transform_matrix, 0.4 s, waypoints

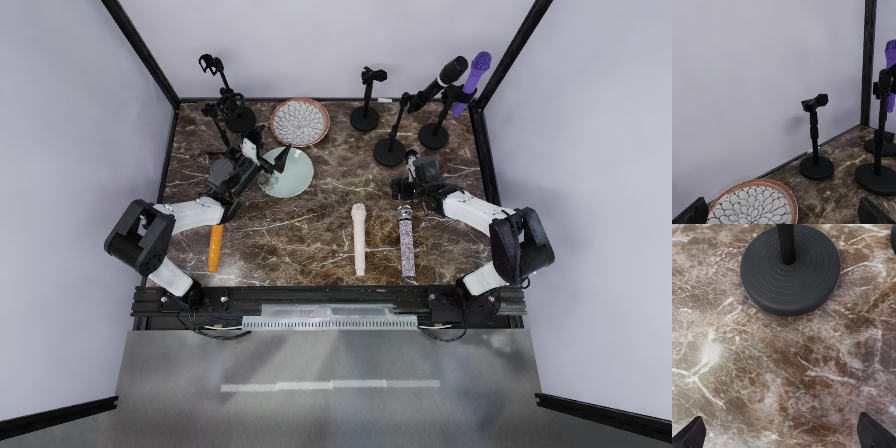R 364 -249 69, 61 21 -77, 23 -97 -8, 93. L 407 145 252, 80 -59 13, -58 -81 -10, 92. Camera -144 -14 1034, 35 -1 -94, -1 -100 1
right matrix: 0.760 0.227 0.609 0.364 0.123 -0.970 0.208 -0.249 0.638 -0.083 -0.765 0.069; gripper: 0.093
left matrix: -0.162 -0.582 0.797 0.407 -0.009 -0.807 -0.591 0.145 0.987 -0.103 0.126 0.252; gripper: 0.092

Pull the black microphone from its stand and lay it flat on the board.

right matrix: 0.380 0.385 0.841 0.464 0.111 -0.922 0.371 -0.229 0.918 -0.047 -0.393 0.080
left matrix: -0.329 -0.568 0.754 0.408 -0.089 -0.777 -0.624 0.025 0.940 -0.272 0.204 0.303; gripper: 0.093
